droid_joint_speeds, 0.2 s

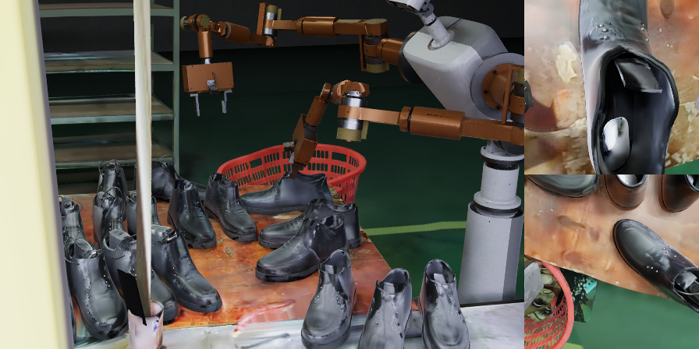R joints 32 27 26 -77 92 103 -70, 575 -448 312, -3 17 -99, 98 21 1, 84. L joints -43 112 15 -64 -77 61 -98, 352 -267 160, 25 -31 -92, -24 -94 25, 84. Camera 955 1687 847, -24 -91 -33, -97 25 0

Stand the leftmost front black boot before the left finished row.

[0.00, 0.00, 0.00, 0.00, 0.00, 0.00, 0.00, 0.00, -0.18, -0.05, -0.12, -0.12, -0.13, 0.26, -0.16, 0.00]
